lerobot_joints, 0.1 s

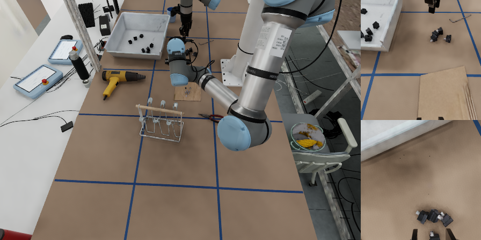R joints 33 -65 115 -101 112 94, 382 -197 145, 0 0 -100, -47 -88 0, 40. L joints -44 -107 -105 -137 -132 8, 420 180 208, 0 -59 -81, -100 0 0, 24. Camera 377 1111 1000, 2 -57 -82, -100 -3 0
{"right_j1.pos": 32.7, "right_j2.pos": -65.0, "right_j3.pos": 115.0, "right_j4.pos": -100.7, "right_j5.pos": 111.6, "right_j6.pos": 94.0, "right_grip.pos": 46, "left_j1.pos": -43.7, "left_j2.pos": -107.2, "left_j3.pos": -104.8, "left_j4.pos": -137.4, "left_j5.pos": -132.1, "left_j6.pos": 8.1, "left_grip.pos": 27}

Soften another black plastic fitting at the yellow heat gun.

{"right_j1.pos": 21.9, "right_j2.pos": -70.5, "right_j3.pos": 118.7, "right_j4.pos": -94.3, "right_j5.pos": 103.5, "right_j6.pos": 95.6, "right_grip.pos": 46, "left_j1.pos": -45.9, "left_j2.pos": -107.0, "left_j3.pos": -101.9, "left_j4.pos": -146.5, "left_j5.pos": -134.7, "left_j6.pos": 4.3, "left_grip.pos": 26}
